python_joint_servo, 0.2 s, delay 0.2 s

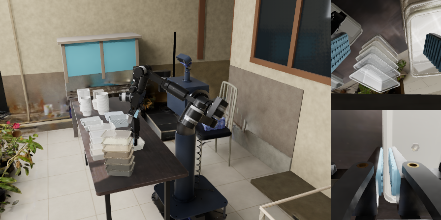R joints 1 93 -60 90 90 59, 435 -30 68, 0 0 -100, 7 -100 0, 6. L joints -33 60 -76 66 -94 -8, 500 149 326, 22 -23 -95, 67 74 -2, 81. Torso joints 135. Base. Camera 951 1789 1009, -36 -87 -34, -92 38 0
right.servo_j([0.009, 1.623, -1.042, 1.579, 1.574, 1.026])
right.gripper.move(0.006)
left.servo_j([-0.582, 1.039, -1.322, 1.158, -1.646, -0.147])
left.gripper.move(0.081)
torso.move(0.135)
base.move(0.000, 0.000, 0.000)

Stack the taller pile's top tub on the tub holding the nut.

right.servo_j([-0.013, 1.623, -1.041, 1.561, 1.564, 1.024])
right.gripper.move(0.000)
left.servo_j([-0.596, 1.254, -0.878, 1.251, -1.778, -0.102])
left.gripper.move(0.084)
